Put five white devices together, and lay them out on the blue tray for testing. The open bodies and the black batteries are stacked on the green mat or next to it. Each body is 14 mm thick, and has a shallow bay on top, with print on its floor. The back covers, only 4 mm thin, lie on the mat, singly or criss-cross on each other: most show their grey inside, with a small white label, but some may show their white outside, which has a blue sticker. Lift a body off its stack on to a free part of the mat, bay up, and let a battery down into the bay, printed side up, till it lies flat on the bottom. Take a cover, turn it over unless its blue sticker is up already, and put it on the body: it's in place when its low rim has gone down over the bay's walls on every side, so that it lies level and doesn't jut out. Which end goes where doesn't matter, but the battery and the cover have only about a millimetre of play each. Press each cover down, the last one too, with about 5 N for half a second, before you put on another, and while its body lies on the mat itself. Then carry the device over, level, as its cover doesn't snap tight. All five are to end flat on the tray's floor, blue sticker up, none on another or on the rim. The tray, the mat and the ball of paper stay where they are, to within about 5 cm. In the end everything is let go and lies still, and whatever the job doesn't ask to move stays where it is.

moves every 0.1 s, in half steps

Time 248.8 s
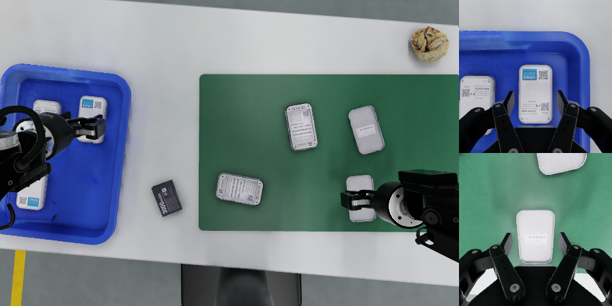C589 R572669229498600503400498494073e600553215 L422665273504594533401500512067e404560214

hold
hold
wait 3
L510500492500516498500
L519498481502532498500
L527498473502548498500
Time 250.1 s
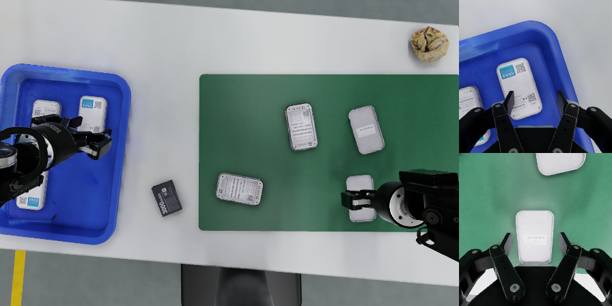C589 R572669230498600503400498493073e601553215 L427664268515594531410501543067e402557213

L540494454500572498500
L540496454500572496500
L540496452500574496500
L540496452500574496500
L540496452500574498500
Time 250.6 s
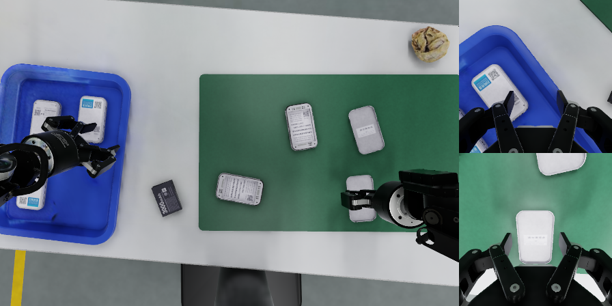C589 R572669230498600503400498493073e601553215 L434664261528593523432502573067e402554215

L538496452500574498500
L538496452500574498500
L540496450500574498500
L542498452500574498500
L542498452500574498500
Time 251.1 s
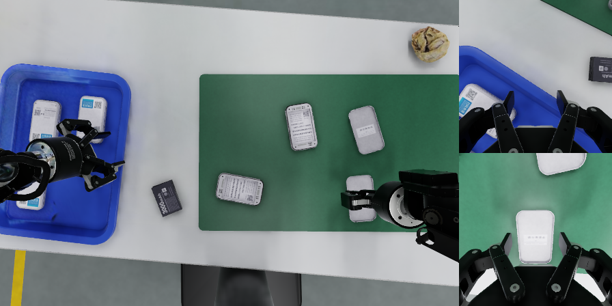C589 R572669230498600503400498494073e601553215 L438663255534593513458503591067e403552217

L542498452500574498500
L542498452500574498500
L542498452500574498500
L540498452500574498500
L540498454500574496500
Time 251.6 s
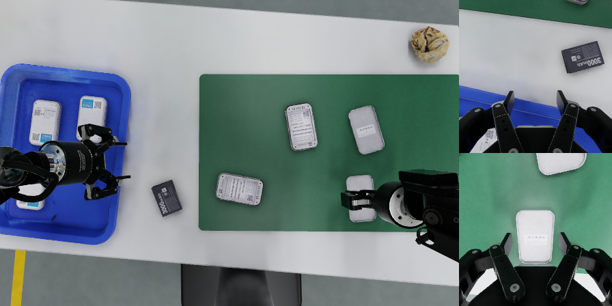C589 R572669230498600503400498494073e601553215 L444663248538593499494503600067e406552220

L540498454500574496500
L540498454500574496500
L540498454500574498500
L540498454502574498500
L538500454502576498500
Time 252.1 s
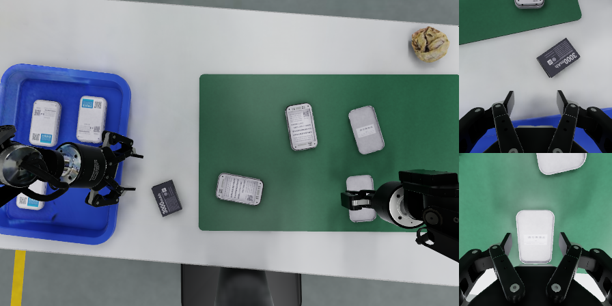C589 R572669229498600503400498494073e601553215 L449663241537592487529503596067e410551224

L538500454502576498500e554492540
L540500454500576496500e558492541
L540500454500574496500
L538500456500574496500
L538502458502574498500
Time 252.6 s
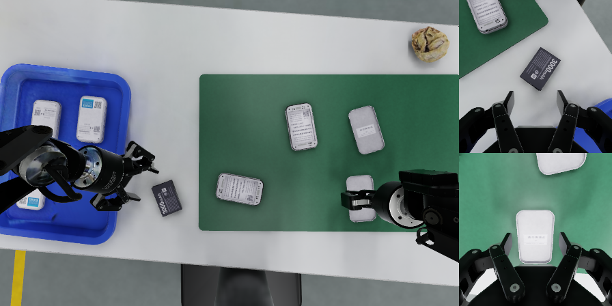C589 R572669230498600503400498494073e601553215 L455663235531591474560502580067e418551229

L538502458502574498500
L536504458502572498500e572496535
L534504460500566498500e571496531
L531504467500558498500
L525506473500550498500
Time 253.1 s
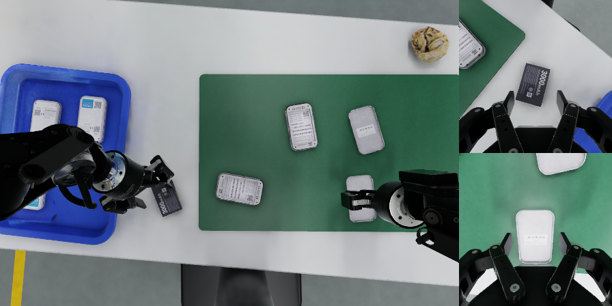C589 R572669230498600503400498494073e601553215 L459664229522591466582501557067e426551233

L521508479500542498500
L519510483502536498500
L517510485502532498500
L515510485502530498500
L513510487502526498500e536504508
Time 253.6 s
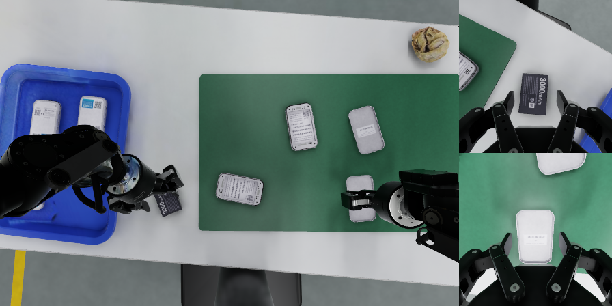C589 R572669230498600503400498494073e601553215 L461665227517591463590500543067e431552235

L512508491500520498500e530502507
L508504496500514500500
L506502500500508500500
L504500502
L504500502
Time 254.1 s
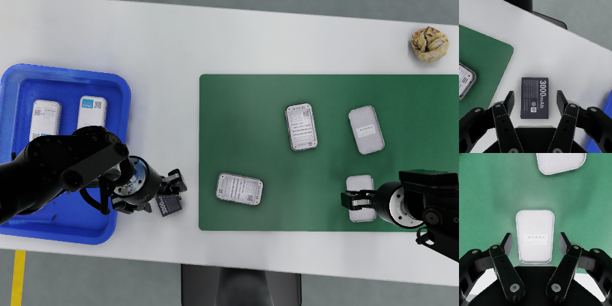C589 R572669230498600503400498494073e601553215 L462666226515591462593500536067e434552235

hold
hold
hold
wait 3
L498518500
L498534498
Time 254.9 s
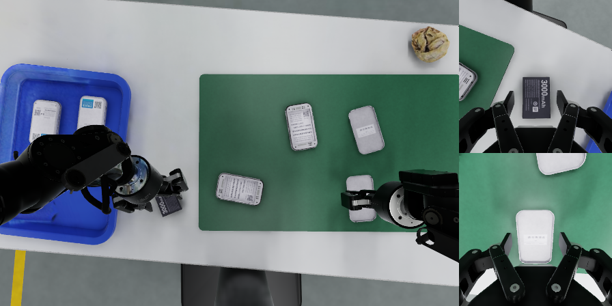C589 R572669230498600503400498494073e601553215 L463666226514591462594500535067e435552235

L498538498
L502534494
L502526494
L502518494
L500512494
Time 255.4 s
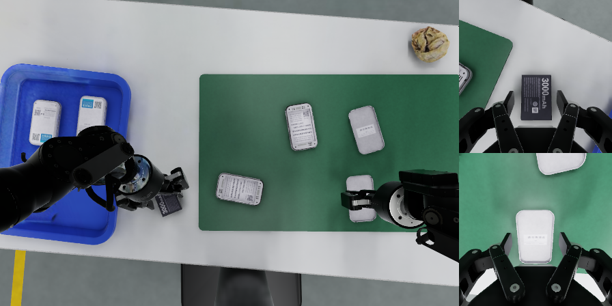C589 R572669230498600503400498494073e601553215 L463670227515591462593500536067e436556234

L500508494
L500506494
L500504494
L500502496
hold
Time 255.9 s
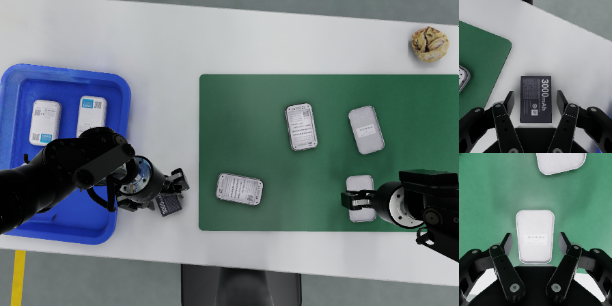C589 R572669230498600503400498494073e601553215 L463671226515591462594500535067e437557234

L500498498500502500474
L500498500500502500474
L500498500500500500482
L500498500500500500493
L500498500500500500493
